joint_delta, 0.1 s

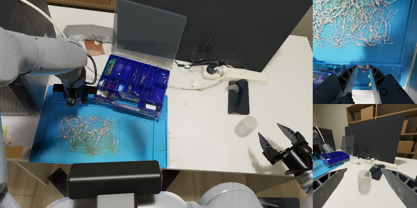R joints 52 61 -34 -87 39 -1 71, 276 -494 147, 92 37 -14, 37 -93 0, 82. L joints -21 -83 70 -79 4 -35 -19, 462 139 13, 1 0 -100, 6 100 0, 26. Camera 1 0 843, 47 -16 -87, -7 -99 14

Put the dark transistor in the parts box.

R500500500500500500500501 L491501500494497497499474
